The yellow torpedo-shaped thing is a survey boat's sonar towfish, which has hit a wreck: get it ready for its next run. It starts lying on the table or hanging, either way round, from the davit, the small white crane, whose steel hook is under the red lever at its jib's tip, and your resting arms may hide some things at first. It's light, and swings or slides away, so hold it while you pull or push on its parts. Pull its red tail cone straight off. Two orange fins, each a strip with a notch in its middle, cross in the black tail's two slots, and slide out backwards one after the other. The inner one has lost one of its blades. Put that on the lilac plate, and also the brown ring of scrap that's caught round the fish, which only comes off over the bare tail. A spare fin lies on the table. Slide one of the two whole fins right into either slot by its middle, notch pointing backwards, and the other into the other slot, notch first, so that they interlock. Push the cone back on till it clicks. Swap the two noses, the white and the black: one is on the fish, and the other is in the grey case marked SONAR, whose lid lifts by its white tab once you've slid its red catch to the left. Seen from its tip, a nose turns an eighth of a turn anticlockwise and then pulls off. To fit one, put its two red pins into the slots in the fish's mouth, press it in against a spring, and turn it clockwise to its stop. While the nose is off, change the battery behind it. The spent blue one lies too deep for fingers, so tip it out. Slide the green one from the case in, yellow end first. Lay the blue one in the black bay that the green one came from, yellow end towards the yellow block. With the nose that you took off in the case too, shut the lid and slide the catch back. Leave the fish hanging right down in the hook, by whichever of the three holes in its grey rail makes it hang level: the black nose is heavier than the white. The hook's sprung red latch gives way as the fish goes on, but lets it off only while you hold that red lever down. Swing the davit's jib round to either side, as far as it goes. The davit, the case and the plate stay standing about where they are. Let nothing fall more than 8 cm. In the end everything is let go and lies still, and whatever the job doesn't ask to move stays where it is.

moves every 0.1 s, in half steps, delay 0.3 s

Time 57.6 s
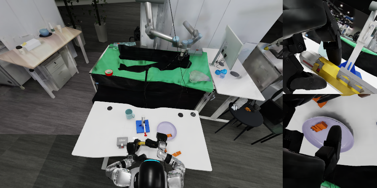C549 R541764347486599504499496600054e572739296 L506772344545565562499570428027e460741288

R474506498502504506505 Le505508483
R482504502501504504505
R483504500501504504505
R485504499501504504505
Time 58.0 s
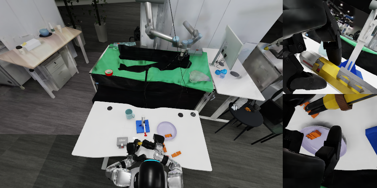C549 R536765345481598503501497600055e568741295 L506772343545565561499569428027e460741288

R485504499501504504505e478514485
R484504497501502504505e476516481
R487502498503502503505
R494500500503502501505
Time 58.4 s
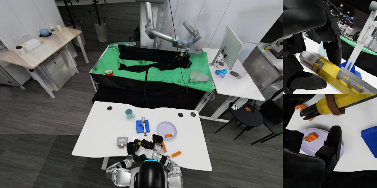C549 R532766345478598503503498600055e564742294 L506772344545565562499570428027e461742287

R496500499503500501505
hold
hold
hold
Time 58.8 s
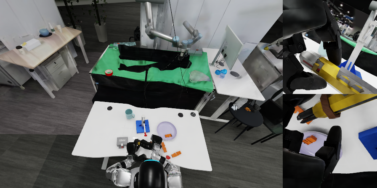C549 R531766345477597503503498600055e562744293 L506772344545565562499569428027e461742286

hold
hold
hold
hold
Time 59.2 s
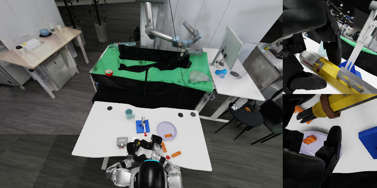C549 R531767345477597503503497600055e562744292 L506772344545565562499569428027e461742286

hold
hold
hold
R503510503485500499500
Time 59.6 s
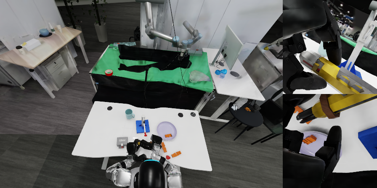C549 R531766345477597504503497600055e562744292 L506772344545565562499569428027e461742286

R506518504470498498500
R505528502468498499500
R503530497478500499500
R502526495487500500500
R499522498492500501500
R502516499494500500500
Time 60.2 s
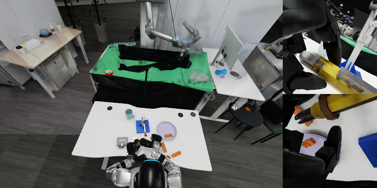C549 R531770345478597491502510599056e561743295 L506772344545565562499569428027e461742286

R499516498
R499516496
R497516497
R499510498497500499460
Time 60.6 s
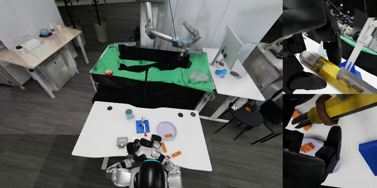C549 R531772345478597489502512599056e560743295 L506772344545565562499569428027e461742286

R500506500497500499460
R502504499498500501460
R500504500498500501462
R500504500498500501462
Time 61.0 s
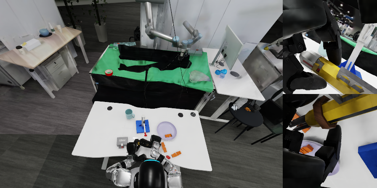C549 R531774345478597488502513599046e560743294 L506772344545565562499569428027e461742286

R502502499498500501462
R502502499
hold
hold
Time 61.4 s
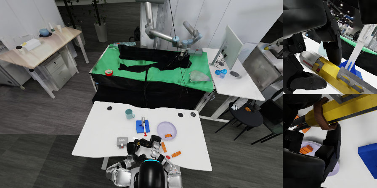C549 R530774345477597488502513599042e560743294 L506772344545565561498569428027e461742286

hold
R508498499
R516496499
R535496496
